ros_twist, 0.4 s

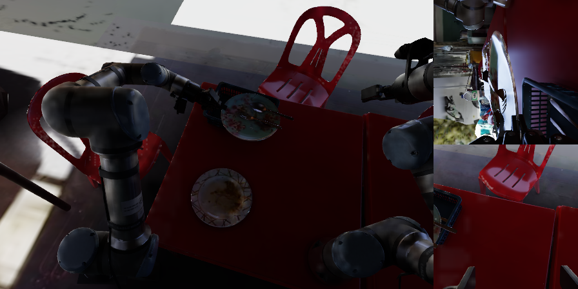R 378 -447 412, 46 -2 -89, -2 -100 1, 87. L 542 -16 153, -35 -91 -24, 9 23 -97, 3. Camera -103 -2 997, 49 1 -87, 1 -100 0

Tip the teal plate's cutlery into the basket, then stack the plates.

right_twist: {linear: {x: 0.000, y: 0.000, z: 0.000}, angular: {x: 0.00, y: 0.00, z: 0.00}}
right_gripper: {position: 0.087}
left_twist: {linear: {x: 0.136, y: 0.271, z: -0.066}, angular: {x: -0.02, y: 0.01, z: 0.33}}
left_gripper: {position: 0.000}
